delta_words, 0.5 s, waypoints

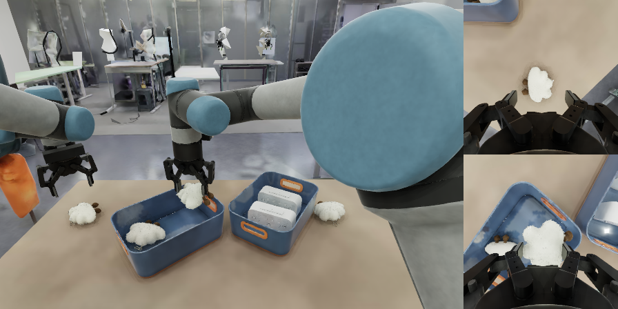R -115 401 607, 0 100 -1, 98 0 -18, 63. L -480 428 656, 0 100 0, -77 0 -64, 85. Camera 554, 0 43 90, 100 0 0

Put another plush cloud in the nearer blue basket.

R down 88 tipaway 0 close 8 L left 2 down 65 away 6 ccw 5 open 1
